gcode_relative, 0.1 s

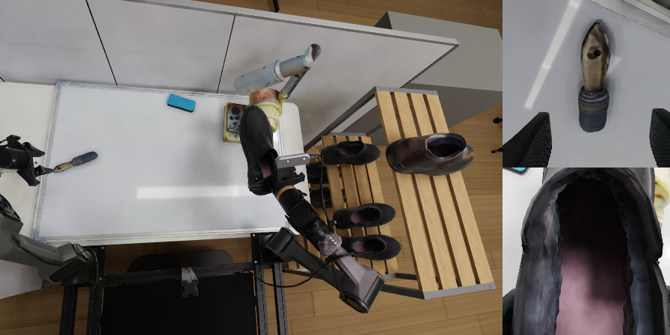R 218 -248 311, 72 9 -69, 14 -99 2, 74. L 310 424 105, 18 -33 -92, 89 45 1, 55. Camera 2 7 1057, 27 -25 -93, -9 -97 24

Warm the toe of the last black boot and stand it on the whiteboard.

T1 G91 G1 X11.4 Y15.2 Z-10.4 A-0.2 B0.6 C-0.7 S33.0
T2 G91 G1 X0.0 Y0.0 Z0.0 A0.0 B0.0 C0.0 S55.5
